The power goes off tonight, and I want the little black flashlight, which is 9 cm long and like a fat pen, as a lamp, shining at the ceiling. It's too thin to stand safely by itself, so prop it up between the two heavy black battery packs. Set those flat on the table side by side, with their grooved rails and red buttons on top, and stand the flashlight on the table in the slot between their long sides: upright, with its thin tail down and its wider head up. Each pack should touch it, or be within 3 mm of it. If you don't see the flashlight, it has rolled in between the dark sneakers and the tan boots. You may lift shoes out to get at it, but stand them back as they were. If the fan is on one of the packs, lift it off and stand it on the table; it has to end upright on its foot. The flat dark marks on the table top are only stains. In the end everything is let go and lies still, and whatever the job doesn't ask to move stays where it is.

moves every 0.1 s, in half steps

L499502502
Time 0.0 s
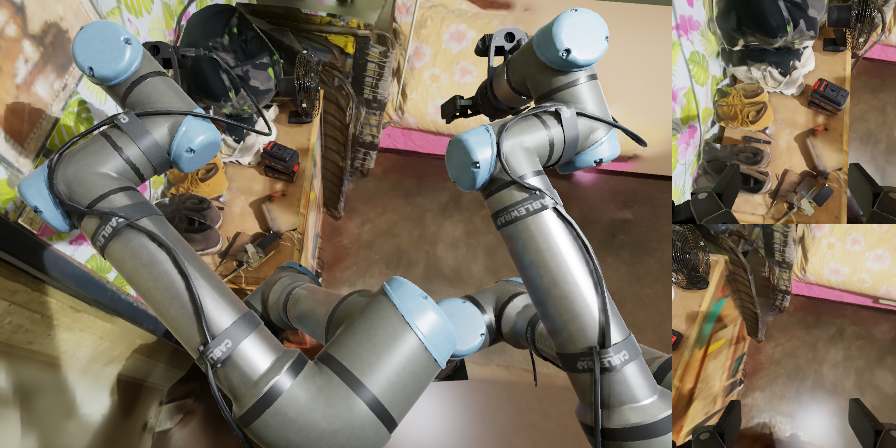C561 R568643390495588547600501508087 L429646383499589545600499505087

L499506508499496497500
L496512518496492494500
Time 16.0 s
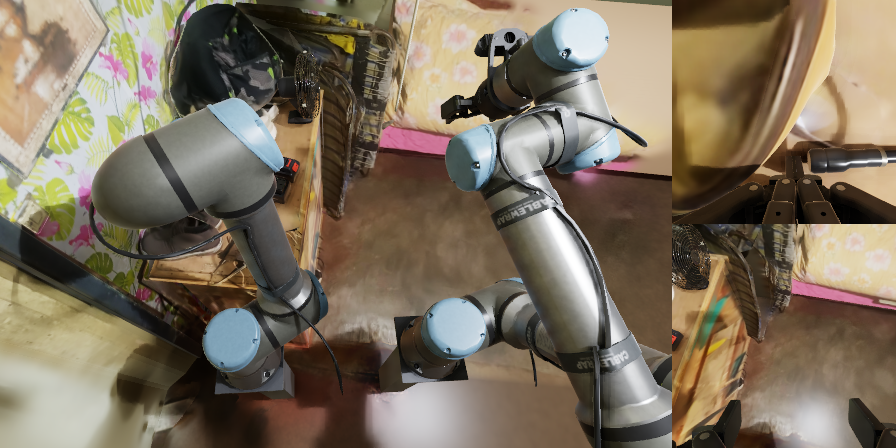C561 R568643390495588547600501508087 L410747399500600495600500494000

L529500499
L530500500
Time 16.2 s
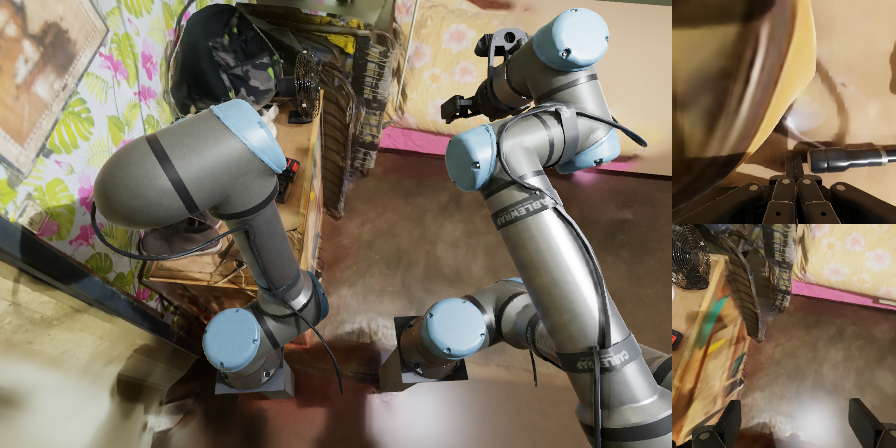C561 R568643390495588547600501508087 L412747399500600494600500493000

L529500498
L529498498500502500500
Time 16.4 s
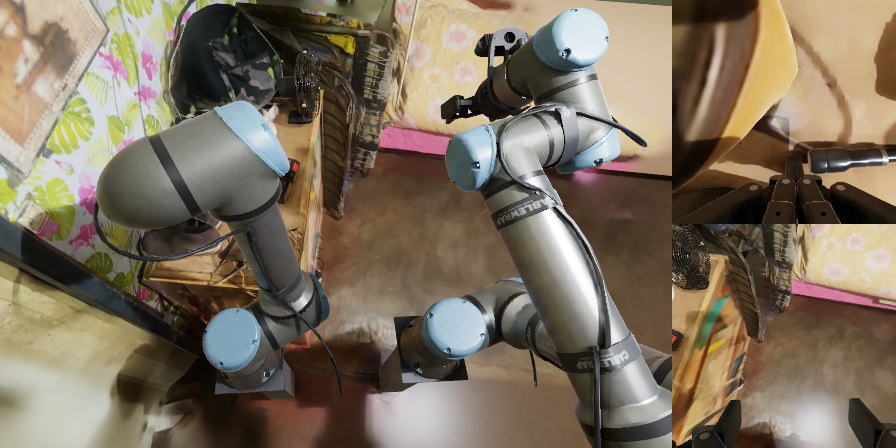C561 R568643390495588547600501508087 L415747398499600494600500493000

L529498498
L529498499
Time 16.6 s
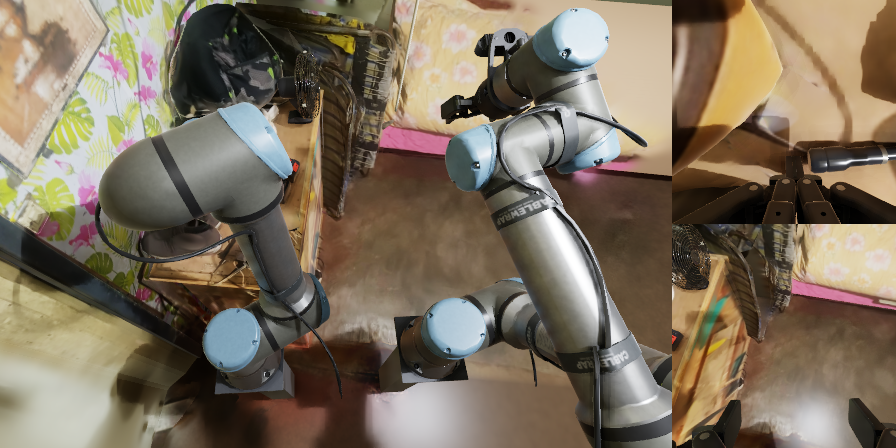C561 R568643390495588547600501508087 L417747398499600494600500492000

L528498497
L529498498501502498500
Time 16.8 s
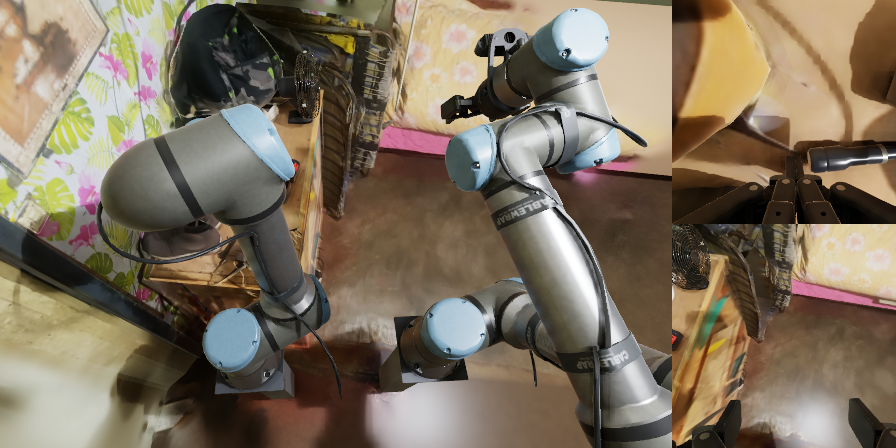C561 R568643390495588547600501508087 L419747398499600494600500492000

L529498498
L529498499
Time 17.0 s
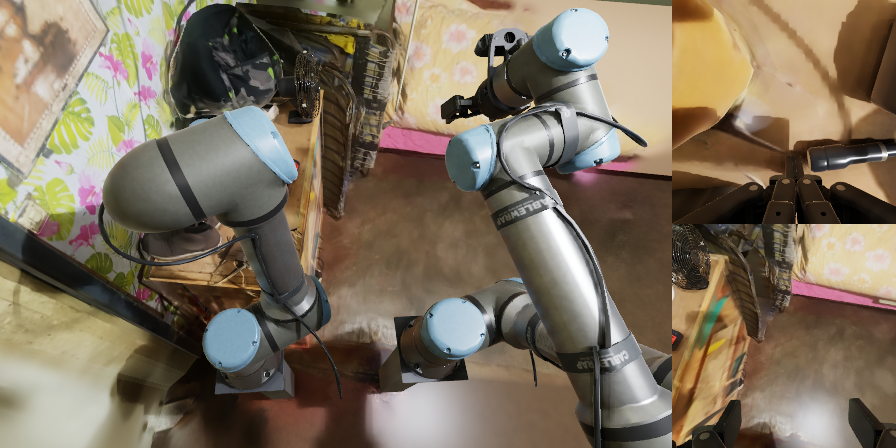C561 R568643390495588547600501508087 L422747398500600495600499491000

L532498497
L529498498
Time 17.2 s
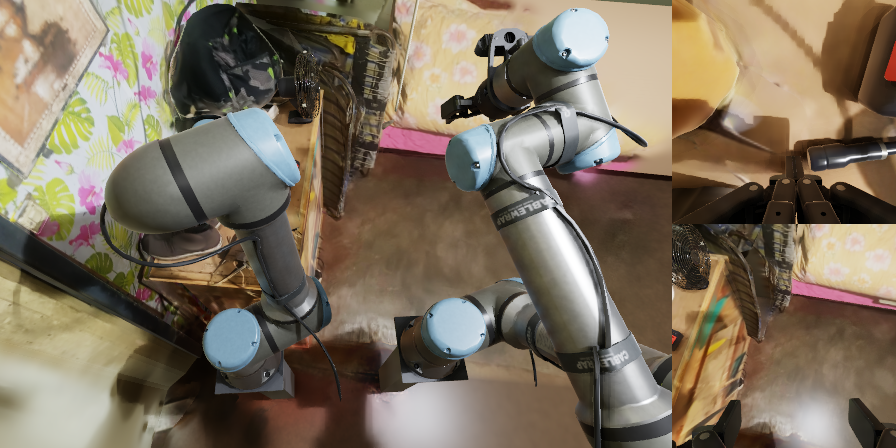C561 R568643390495588547600501508087 L425747397500600494600499491000

L529500498502502501500
L529500498
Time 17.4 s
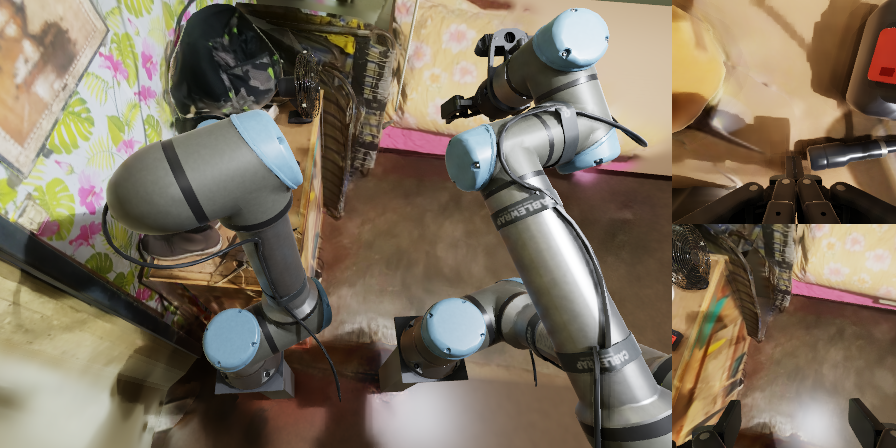C561 R568643390495588547600501508087 L427747397500600495600500491000

L529500498
L527498499
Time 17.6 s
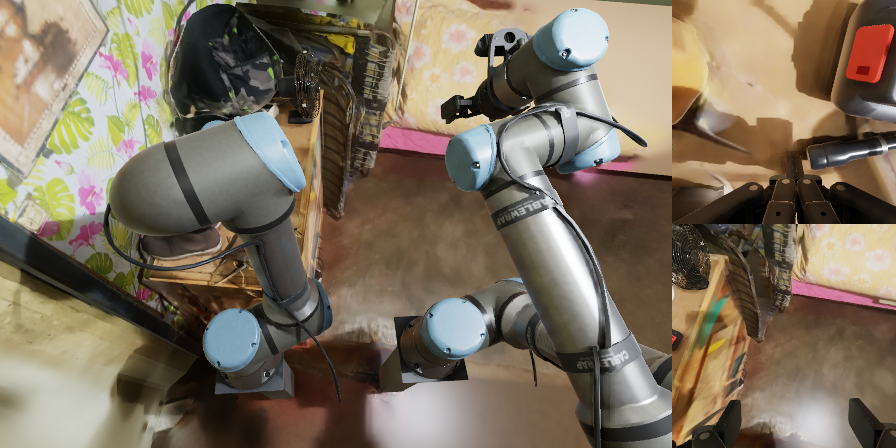C561 R568643390495588547600501508087 L430747397500600495600500490000

L527498499
L529498498500502500500
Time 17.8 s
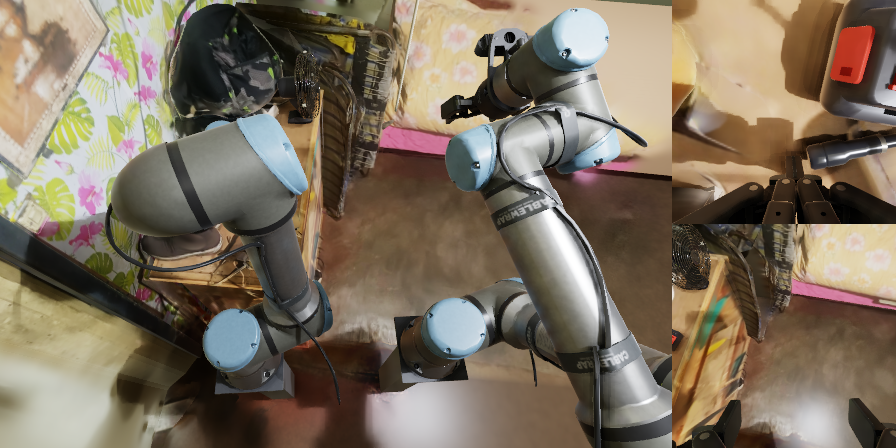C561 R568643390495588547600501508087 L432747397500600495600500490000

L518498499
L509498500
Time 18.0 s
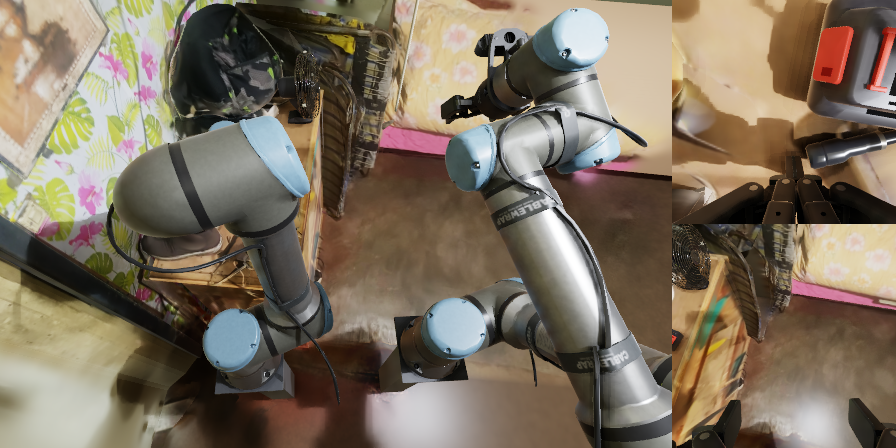C561 R568643390495588547600501508087 L434747397500600495599500490000

hold
L496458500
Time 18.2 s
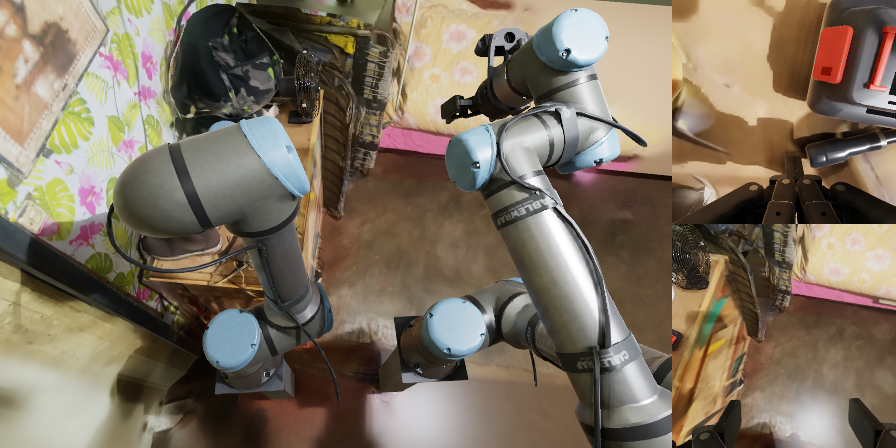C561 R568643390495588547600501508087 L434747397500600495599500490000

L491418500
L492426503
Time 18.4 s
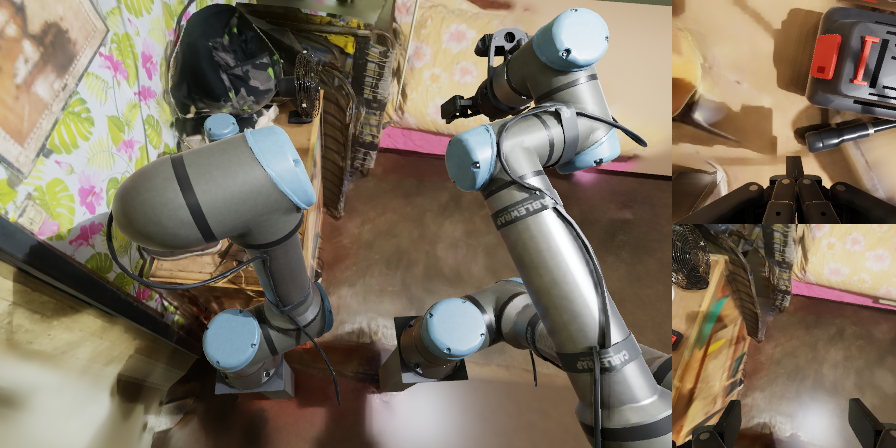C561 R568643390495588547600501508087 L433739397500600495599500490000

L497468503
hold
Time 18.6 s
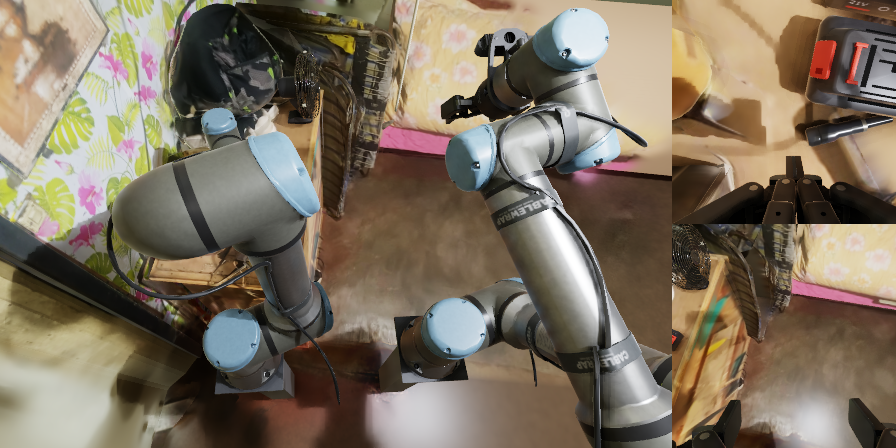C561 R568643390495588547600501508087 L433737397500600495599500490000

hold
hold
L501500503504516495532
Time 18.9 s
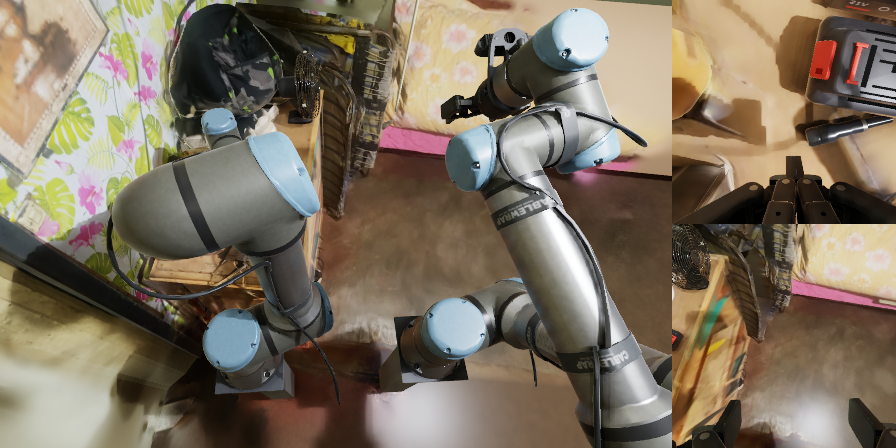C561 R568643390495588547600501508087 L433737397500600495599500489001

L505500504508530491532
L505502502513542486530
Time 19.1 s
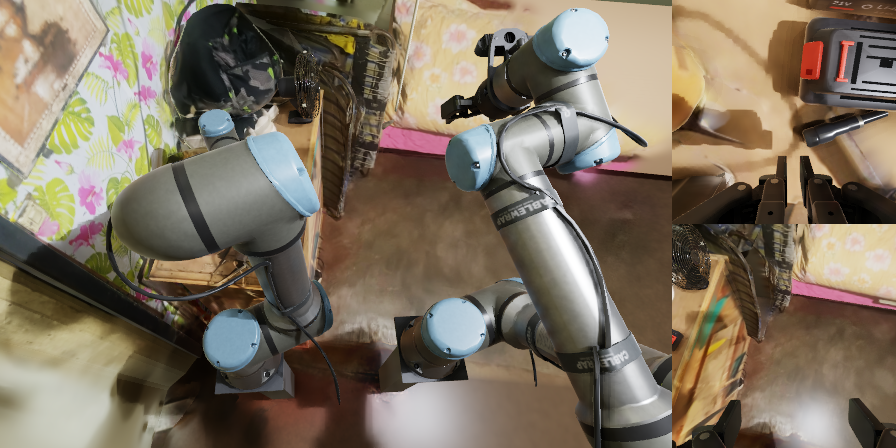C561 R568643390495588547600501508087 L433737397503600498598497478019

L507502503515540487518
L505502502515540485506
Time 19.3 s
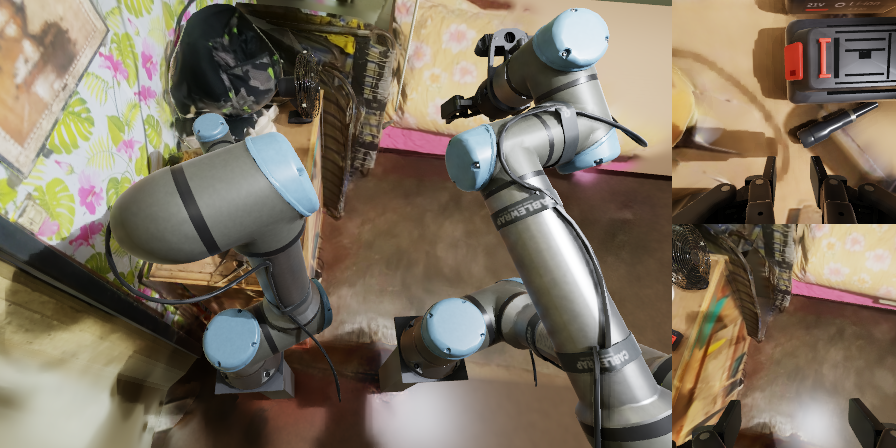C561 R568643390495588547600501508087 L434738398507600502594494466031

L507500503515540485500
L505500502515542487500
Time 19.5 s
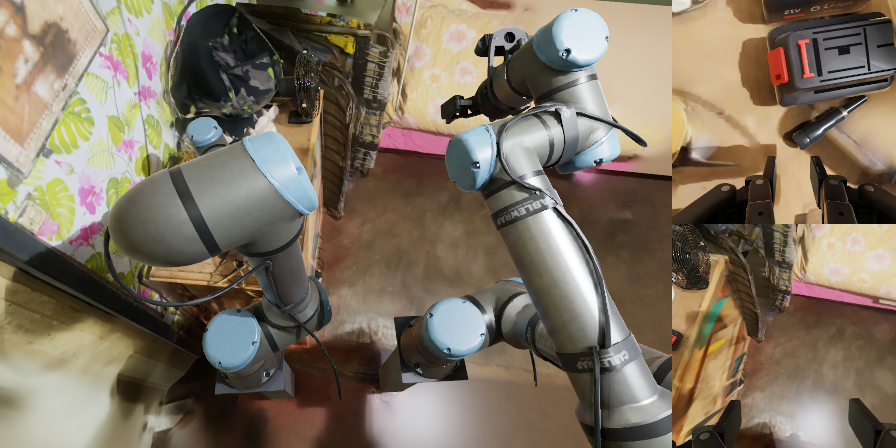C561 R568643390495588547600501508087 L434738398512599505588491454031

L507500503515542487500
L507500503515542487500
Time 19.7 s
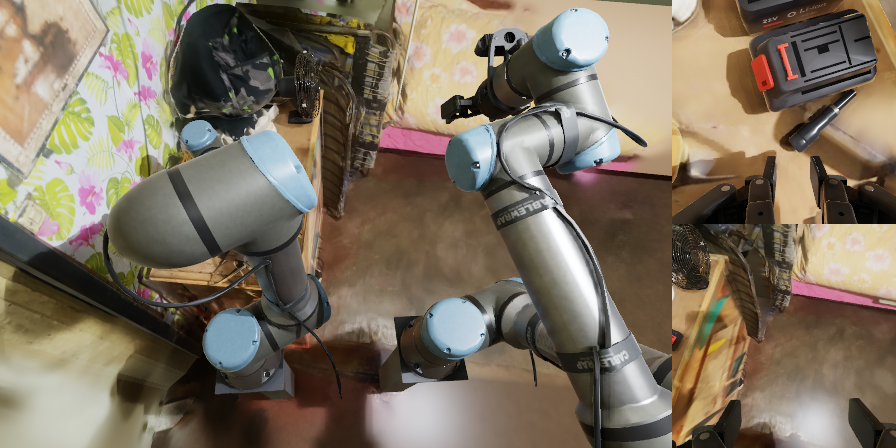C561 R568643390495588547600501508087 L435738398517598508581491442031

L508500501513540486500
L506502501515540487500
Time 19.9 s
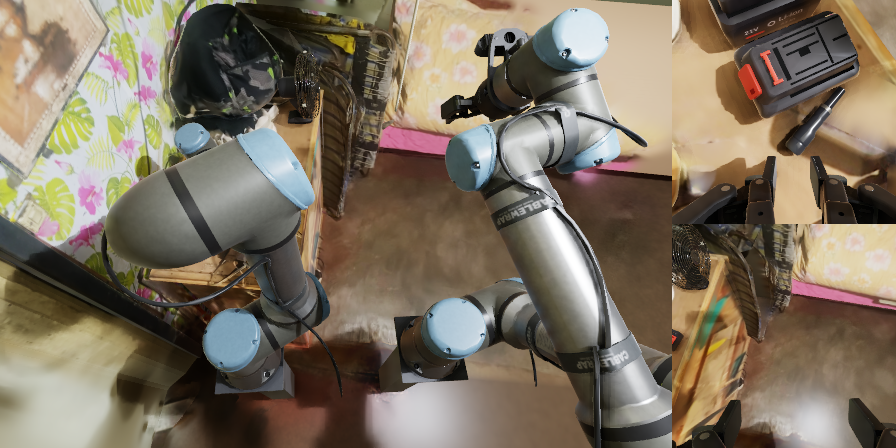C561 R568643390495588547600501508087 L435738399522597510572490432031

L506502501513540486500
L504502500508528491500
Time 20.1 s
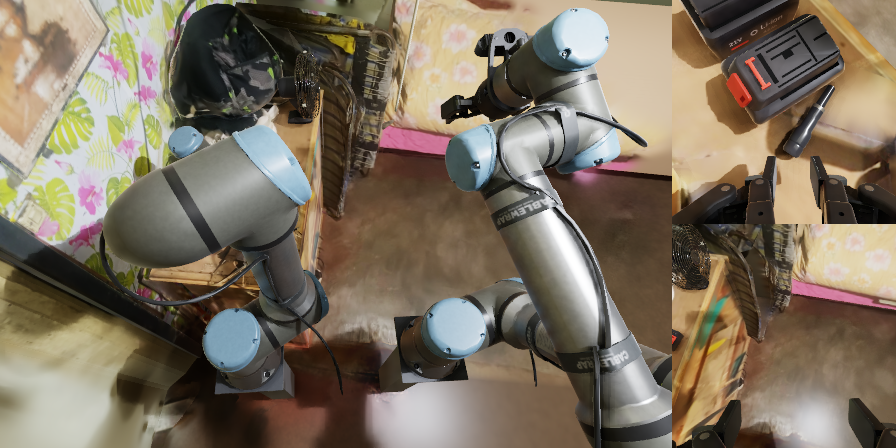C561 R568643390495588547600501508087 L436738399528596510563490423031

L506500501508526491500
L505500502511530490500
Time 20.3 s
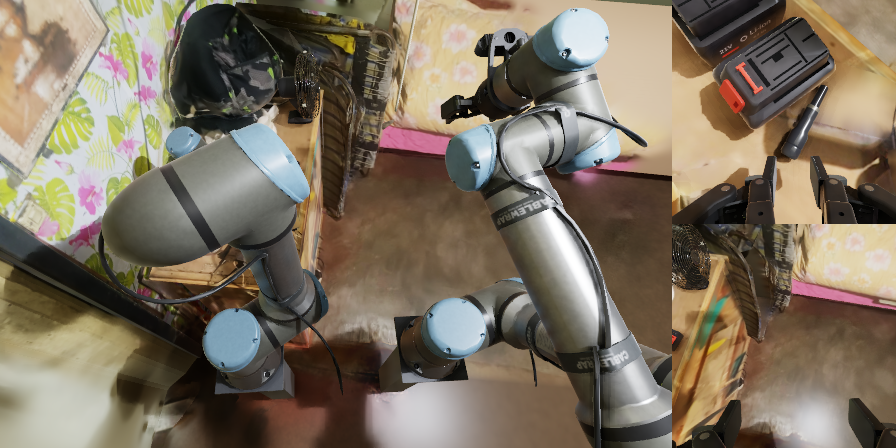C561 R568643390495588547600501508087 L436738399531595511557491419031

L504500502508526491500
L503502503508526491500
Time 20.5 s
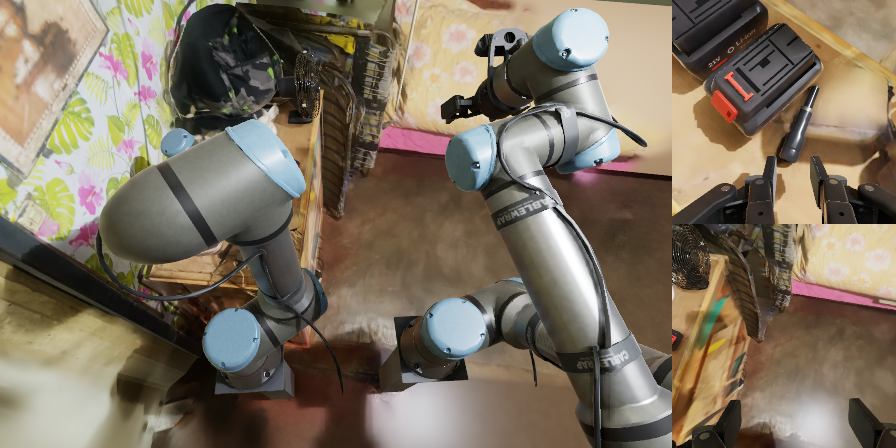C561 R568643390495588547600501508087 L437738399535593510549491413031

L503500503511528490500
L503500503510526491500
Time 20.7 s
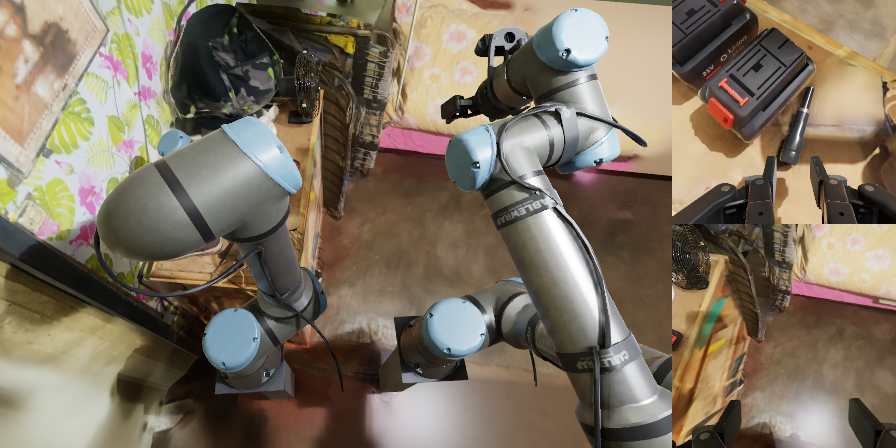C561 R568643390495588547600501508087 L437738399539592510541493409031

L504500502510528491500
L505500502508530491500
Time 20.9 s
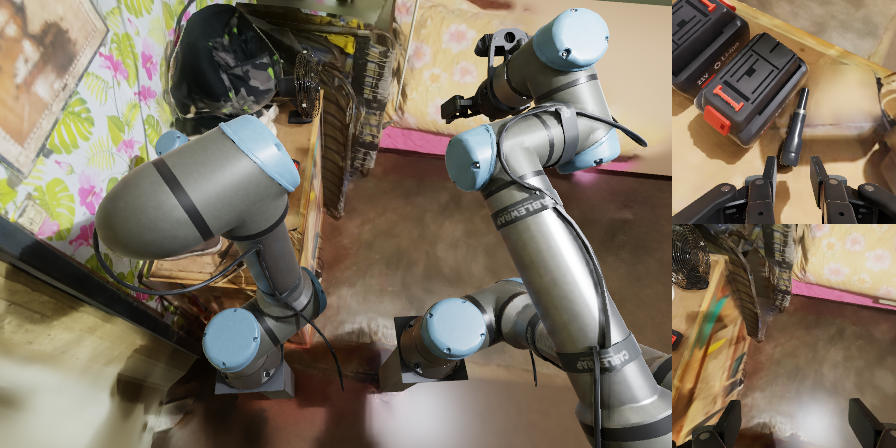C561 R568643390495588547600501508087 L437738399541591509534494406031

L504500502508526491500
L504500502508526491500
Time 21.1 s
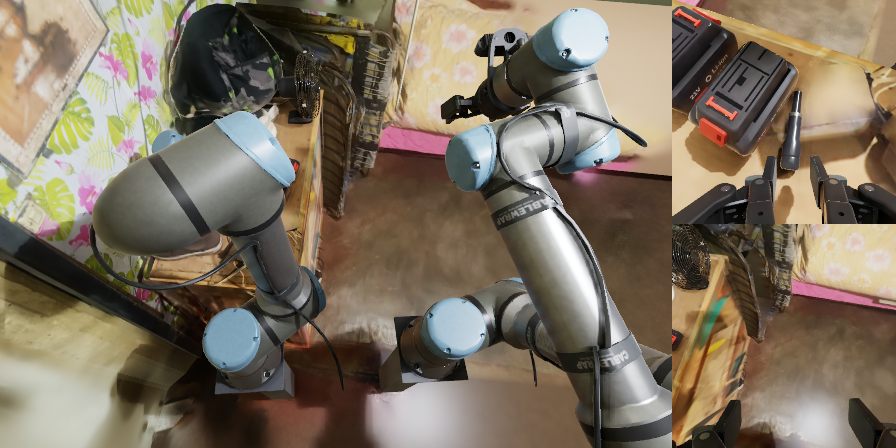C561 R568643390495588547600501508087 L438738399545589508525496403031

L504500502511530490500
L504500502508528491500
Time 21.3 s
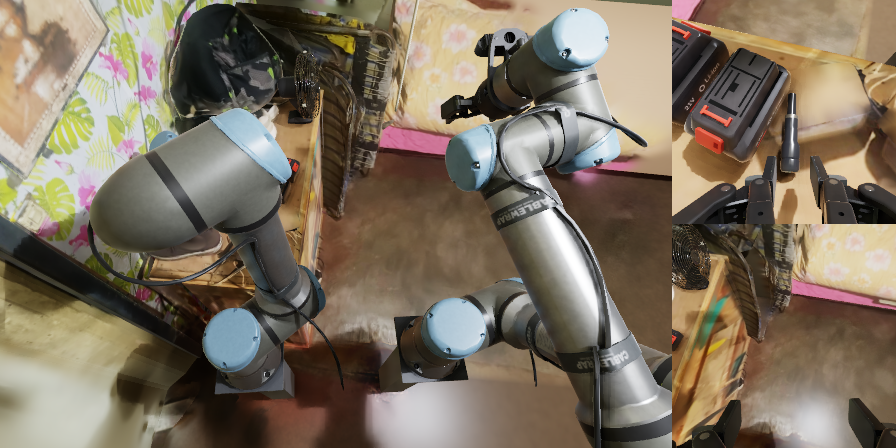C561 R568643390495588547600501508087 L438738399549587506515499401031

L502500501504512495500
hold
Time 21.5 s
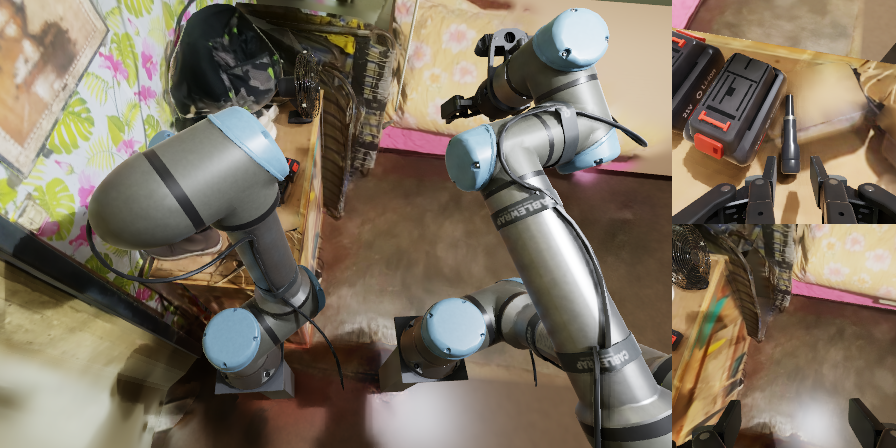C561 R568643390495588547600501508087 L438738399550587506512499401031

hold
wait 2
L504512502
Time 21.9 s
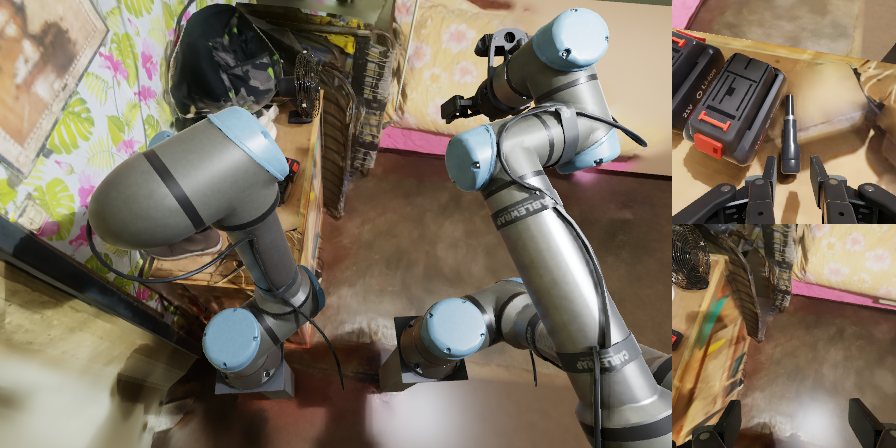C561 R568643390495588547600501508087 L438738399550587506512500401031

L505522502
L510532502
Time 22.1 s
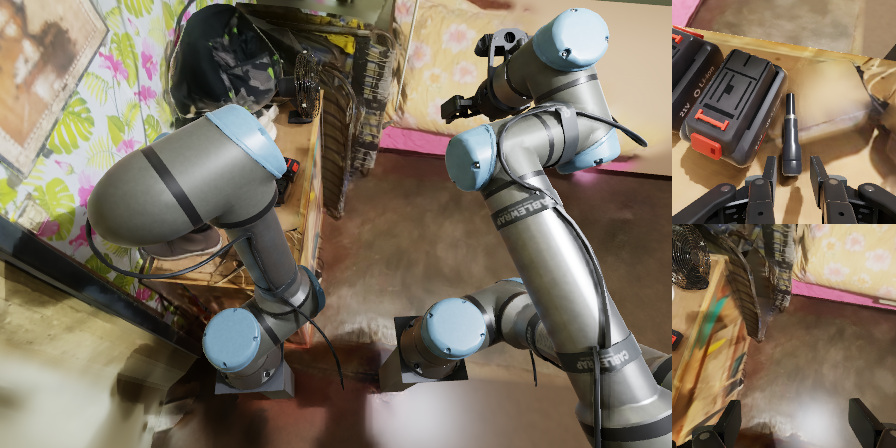C561 R568643390495588547600501508087 L439740400550587506512500401031

L510532502
L510532502
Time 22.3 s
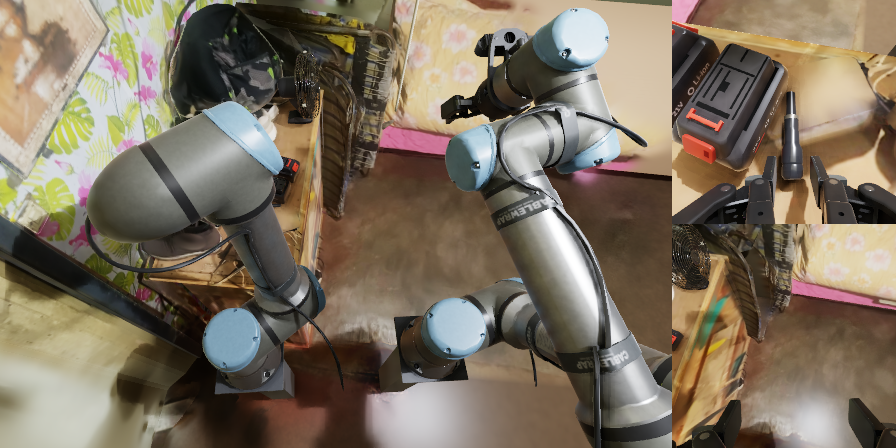C561 R568643390495588547600501508087 L440744400550587506512500401031

L510530502
L506520501
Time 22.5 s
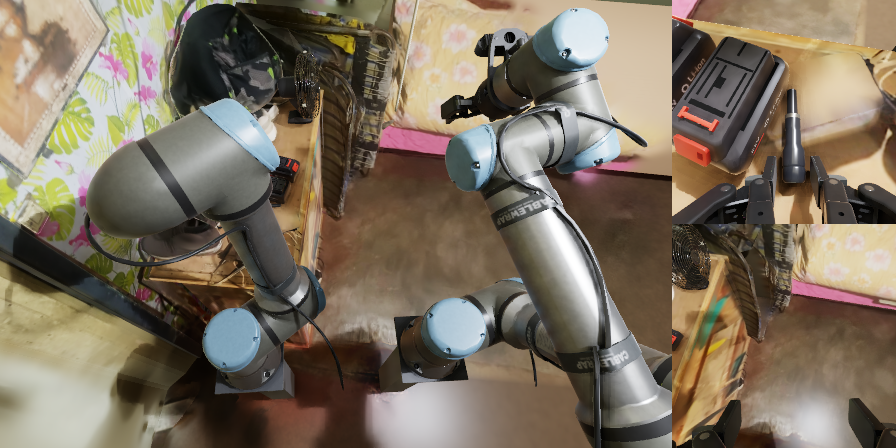C561 R568643390495588547600501508087 L440746400550587506512500401031

L504510500
L500500500500498500468
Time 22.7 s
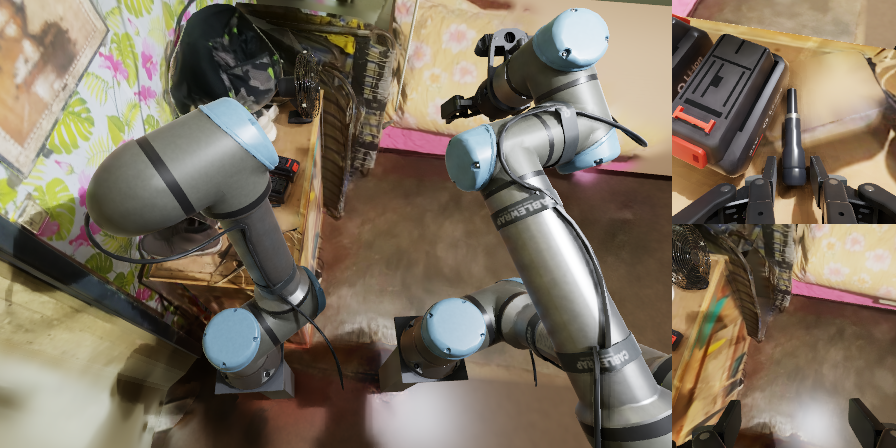C561 R568643390495588547600501508087 L441747400550586506512500401031

L500500500500500500468
L500500500500500500470
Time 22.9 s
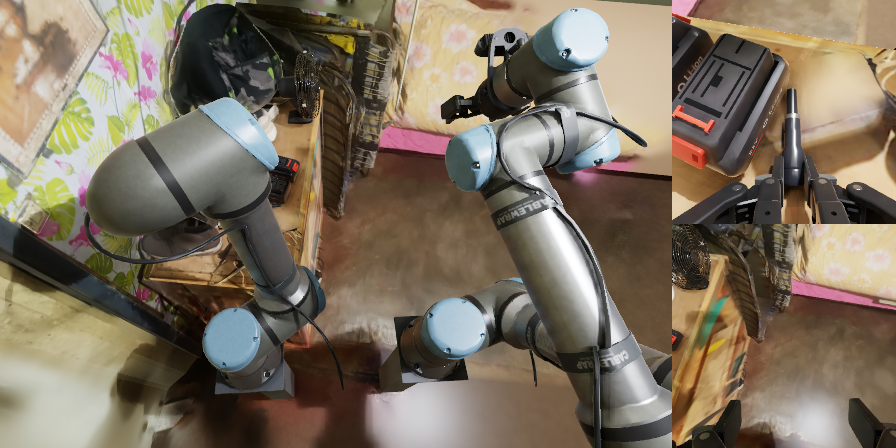C561 R568643390495588547600501508087 L441747400550586506513500401019

L500500500500500500481
L500500500500500500481
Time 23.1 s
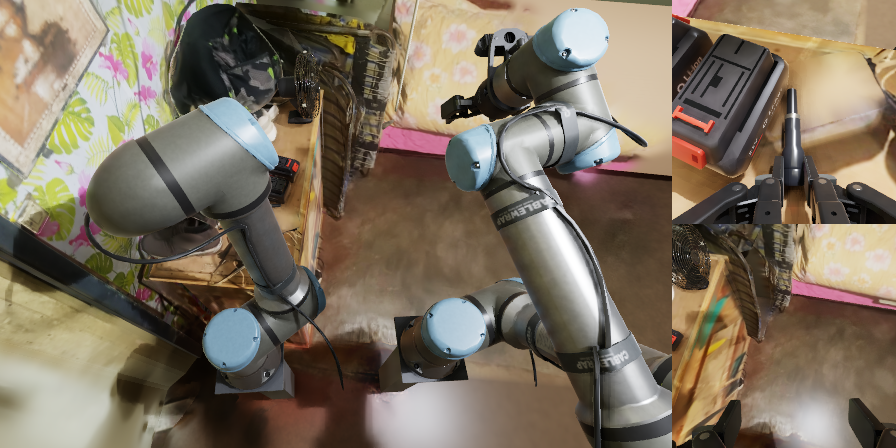C561 R568643390495588547600501508087 L441747400550586506512500401019

L500500500500500500481
hold
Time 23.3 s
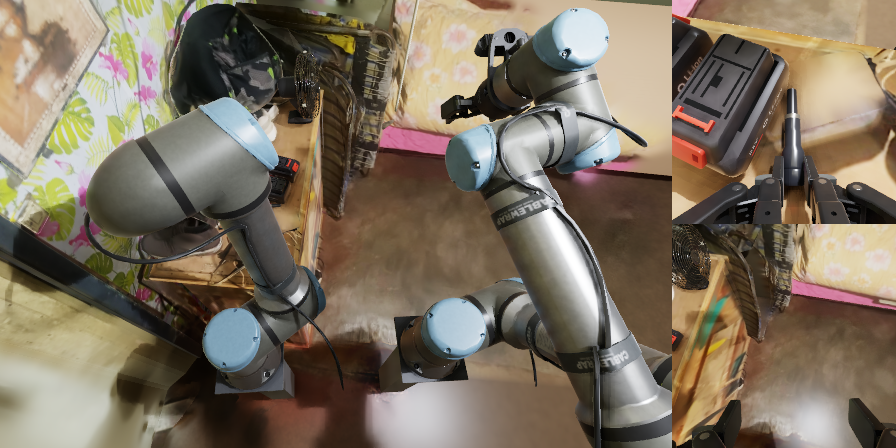C561 R568643390495588547600501508087 L441747400550586506513500401019

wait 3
L500494500
L500488500
L498452499500500511490
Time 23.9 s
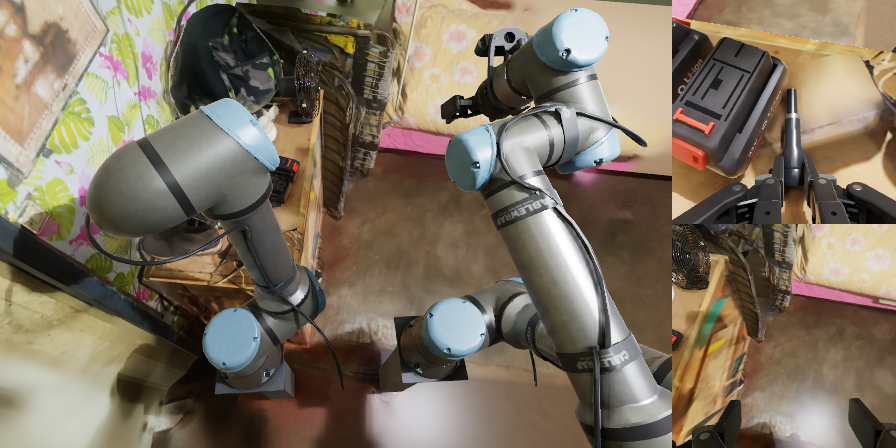C561 R568643390495588547600501508087 L441745400550587506512499401019

L495422496500500520490
L495394498499500532490
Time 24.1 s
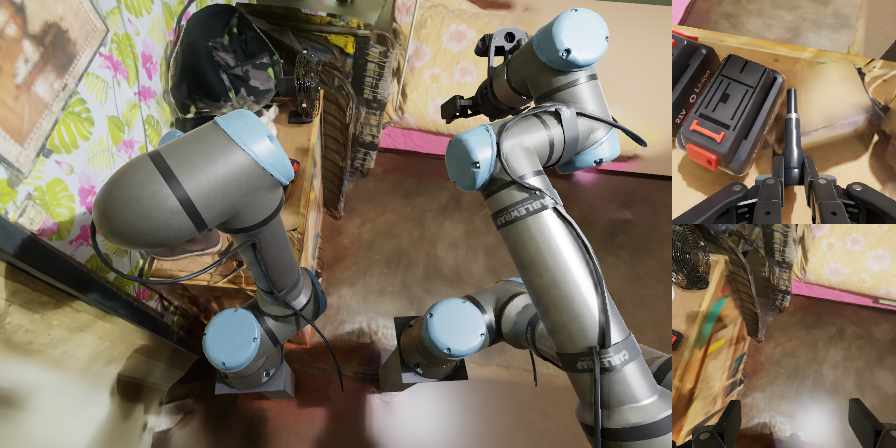C561 R568643390495588547600501508087 L441738399543590505512500401019

L495392498497500536490
L506418516496502540490
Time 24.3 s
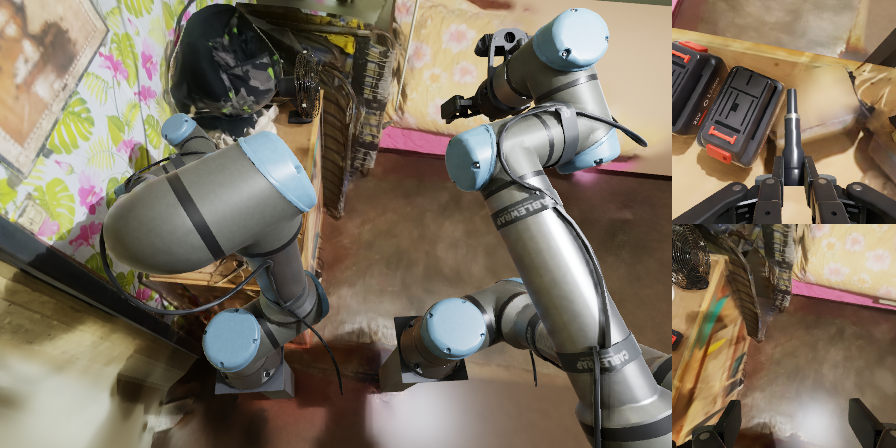C561 R568643390495588547600501508087 L440728399533594504512500401019

L514446528496502540490
L522470540496502540490
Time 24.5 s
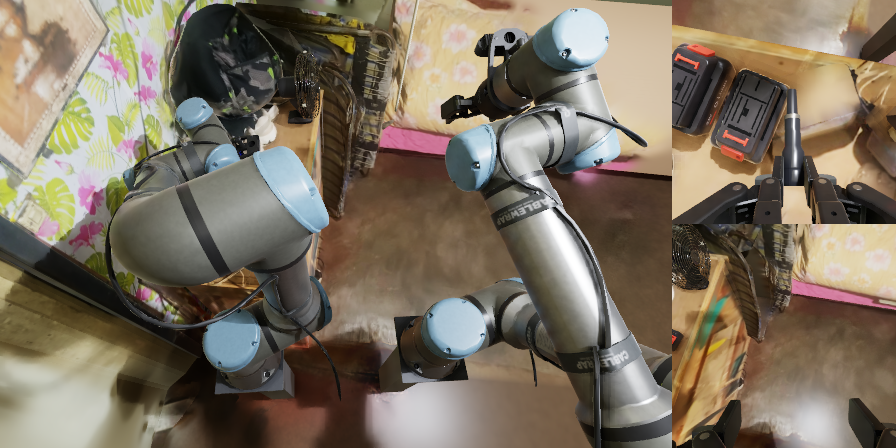C561 R568643390495588547600501508087 L441725401524597503511500401019

L521470537498500540490
L519470537497502542490
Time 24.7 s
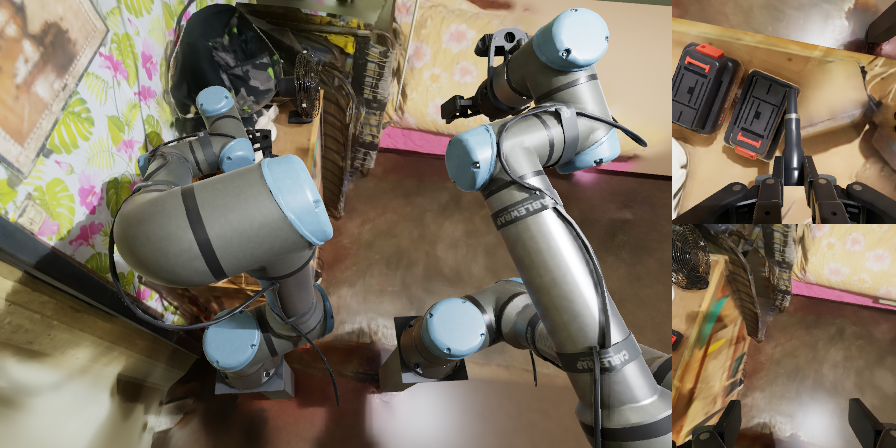C561 R568643390495588547600501508087 L444722405508600502511501401019

L519470537497502542490
L517470536497502542490
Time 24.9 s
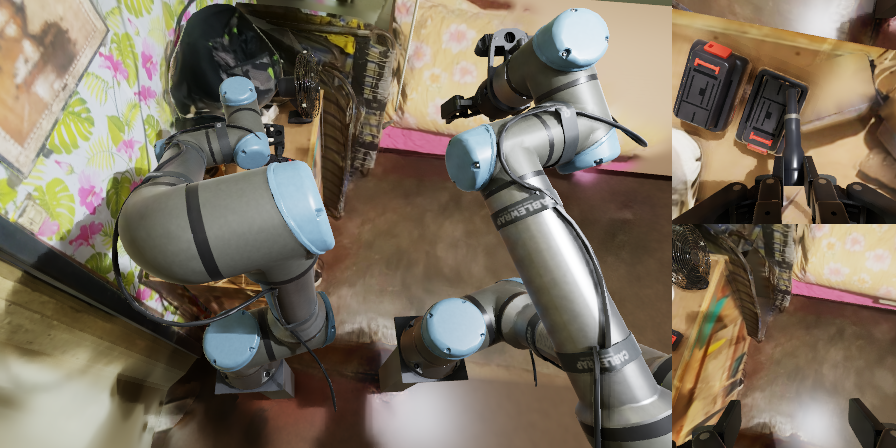C561 R568643390495588547600501508087 L445719408495600500510501401019

L520472535498500540490
L519474532498500540490
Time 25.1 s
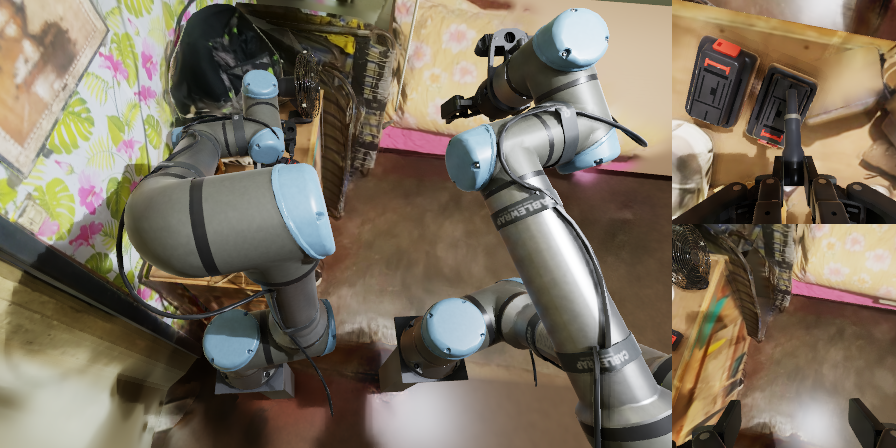C561 R568643390495588547600501508087 L447716411482598500510501400019

L519474532496502540490
L515474531495502541490
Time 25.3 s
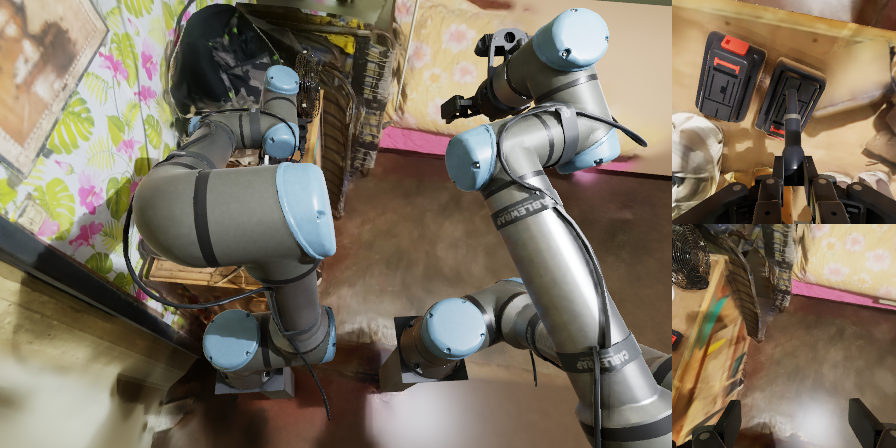C561 R568643390495588547600501508087 L448715413473596499509501400019

L515474531495502541490
L516476529497500542490
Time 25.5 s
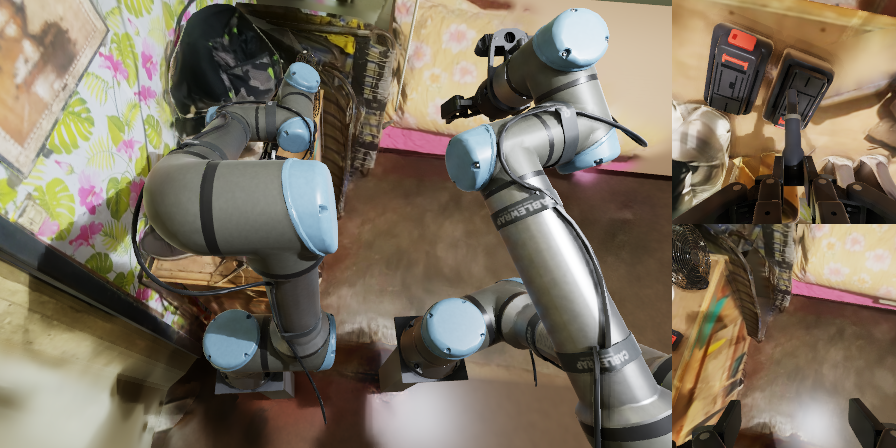C561 R568643390495588547600501508087 L450712417457590497508501400019

L516476529498502540490
L515476526498502540490
